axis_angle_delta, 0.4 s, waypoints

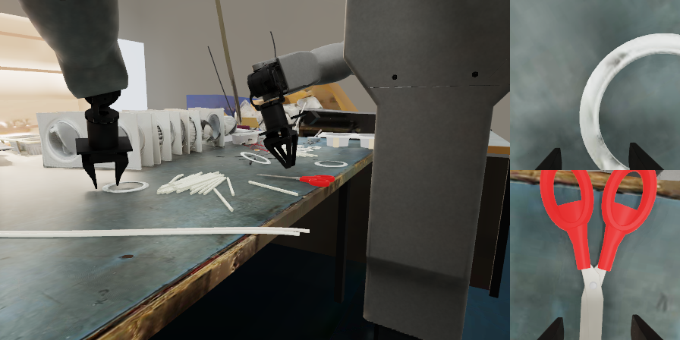R 324 -82 44, -35 -5 -94, -18 98 1, 40. L 595 243 24, 27 -16 -95, -49 -87 1, 39. Camera -71 665 196, 54 -82 -20, -83 -55 0

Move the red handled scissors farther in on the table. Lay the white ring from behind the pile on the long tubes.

right position: -0.5 -0.4 -2.7; rotation: -0.12 -0.24 -0.96 1.3; gripper: 4.0
left position: 2.0 -0.4 -1.1; rotation: -0.15 -0.99 0.04 1.9; gripper: 4.0
